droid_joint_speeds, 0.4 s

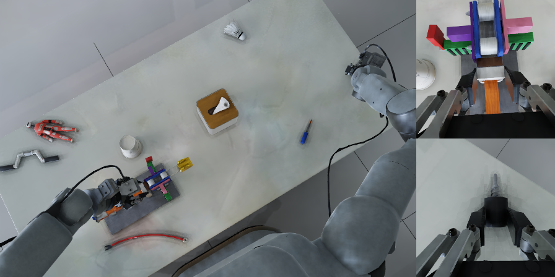R joints -10 28 -87 43 149 -4 10, 410 -762 13, 30 -40 -87, -81 -59 0, 28. L joints -12 -38 89 -96 -42 11 27, 374 110 110, 2 -50 -86, -100 -4 0, 34. Camera 143 0 1365, 21 -12 -97, -48 -88 0

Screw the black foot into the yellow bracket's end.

[0.11, -0.15, -0.02, 0.28, -0.13, 0.12, 0.10, 1.00, 0.00, 0.00, 0.00, 0.00, 0.00, 0.00, 0.00, 1.00]
